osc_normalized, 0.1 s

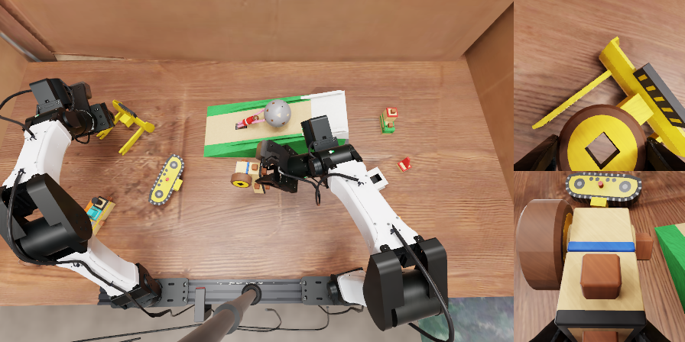R 281 -46 157, 5 79 -61, 98 -14 -10, 31. L 471 409 112, 55 3 -84, 27 -95 14, 51. Camera 53 -33 850, 33 0 -95, -1 -100 0

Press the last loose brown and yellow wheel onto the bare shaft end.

[0.001, 0.007, 0.001, 0.016, -0.062, 0.031, 1.00, -0.029, -0.083, 0.022, -0.020, 0.013, -0.053, 0.79]
